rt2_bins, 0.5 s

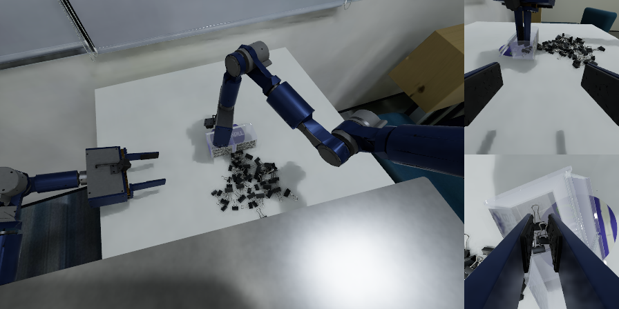R 543 -75 43, 5 16 -99, 95 -30 0, 14. L 464 124 85, 11 -93 -35, -99 -12 0, 86. Base. Head -14 58. Camera 117 -14 655, 51 -13 -85, -24 -97 0

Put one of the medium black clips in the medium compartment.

0 127 126 138 126 128 130 209 128 128 128 128 128 128 0 128 128 128 128 128
